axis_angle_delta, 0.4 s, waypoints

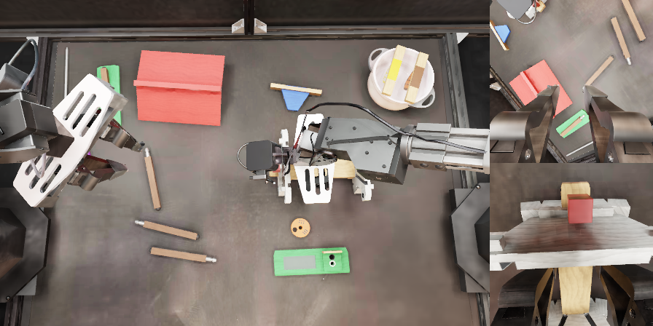R 132 -112 22, 0 0 -100, 100 3 0, 35. L 110 159 243, 11 -29 -95, -75 61 -27, 25. Camera 4 -1 705, 20 1 -98, -1 -100 -1

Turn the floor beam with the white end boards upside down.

right position: -0.4 0.1 3.6; rotation: 0.34 -0.94 -0.08 4.3; gripper: 0.0
left position: -0.1 -0.5 -0.4; rotation: -0.59 0.32 -0.74 3.0; gripper: 5.9
